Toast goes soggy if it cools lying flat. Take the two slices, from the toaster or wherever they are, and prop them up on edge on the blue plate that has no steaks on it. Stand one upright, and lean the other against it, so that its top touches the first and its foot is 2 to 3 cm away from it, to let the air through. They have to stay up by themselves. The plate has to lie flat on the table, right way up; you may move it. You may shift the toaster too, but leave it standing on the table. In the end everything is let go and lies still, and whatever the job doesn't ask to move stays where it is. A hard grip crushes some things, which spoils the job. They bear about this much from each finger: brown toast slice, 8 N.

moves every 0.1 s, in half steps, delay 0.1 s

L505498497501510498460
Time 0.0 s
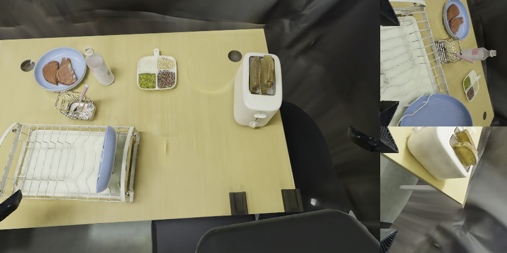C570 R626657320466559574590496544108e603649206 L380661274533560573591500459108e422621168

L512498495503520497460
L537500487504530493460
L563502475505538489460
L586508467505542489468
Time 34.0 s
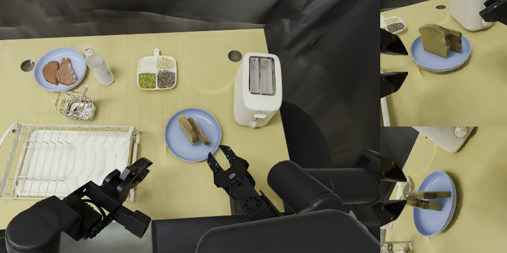C570 R520669292475569567420524445030e617631259 L469674285539575554463566435029e391570214

hold
hold
hold
hold
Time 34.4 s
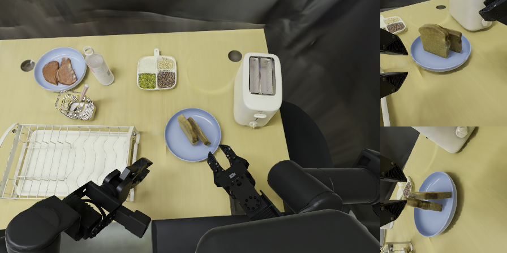C570 R520668292474569568420525445030e617631260 L469674285539575554463566435029e391570214

hold
hold
hold
hold
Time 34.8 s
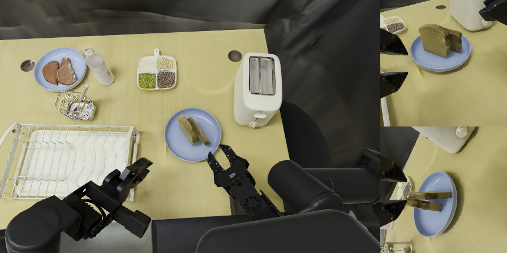C570 R520668292475569568420525445030e617631260 L469674285539575554463566435029e391570214

hold
hold
hold
hold
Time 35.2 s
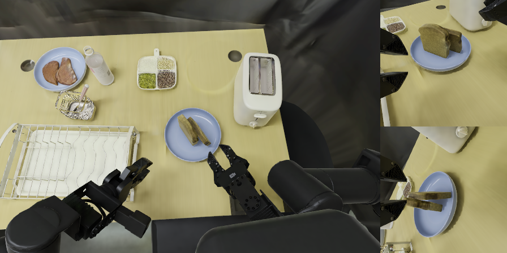C570 R520668292475569568420525445030e617631260 L469674285539575554463566435029e391570214

done
